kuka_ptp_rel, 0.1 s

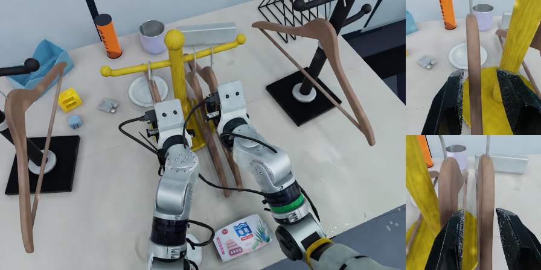R joints -51 -1 -1 5 15 51 -21, 465 -81 151, 96 2 -29, 2 -100 -2, 29. L joints -55 1 -9 12 -19 46 31, 461 37 154, 95 -1 -30, -2 -100 -3, 29. Camera 82 75 697, 48 -16 -86, -31 -95 0

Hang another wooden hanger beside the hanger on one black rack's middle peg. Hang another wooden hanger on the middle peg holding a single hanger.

R: PTP_REL {A1 -1.37, A2 0.14, A3 -0.30, A4 3.49, A5 -0.37, A6 -2.16, A7 0.16}
R: GRIP(25.7)
L: PTP_REL {A1 -1.37, A2 0.00, A3 0.21, A4 3.53, A5 0.28, A6 -2.15, A7 -0.88}
L: GRIP(25.9)
